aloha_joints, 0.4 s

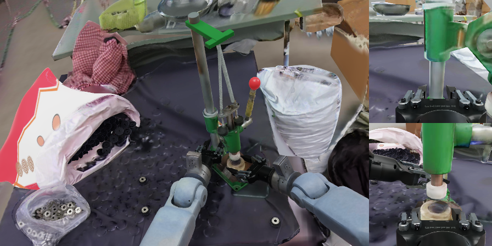R joints 0 79 -55 43 63 5 -15, 731 134 46, 58 74 -34, 79 -61 0, 59. L joints 24 -68 2 -61 -36 14 -5, 805 197 73, 93 -16 -32, -17 -99 0, 40. Camera 6 35 1012, 67 22 -71, 12 -98 -18
[0.410, -1.194, 0.030, -1.061, -0.635, 0.236, -0.095, 0.38, -0.007, 1.382, -0.963, 0.754, 1.106, 0.080, -0.260, 0.57]

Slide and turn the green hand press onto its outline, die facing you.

[0.408, -1.203, 0.037, -1.067, -0.637, 0.238, -0.089, 0.37, -0.008, 1.383, -0.963, 0.765, 1.106, 0.076, -0.245, 0.47]
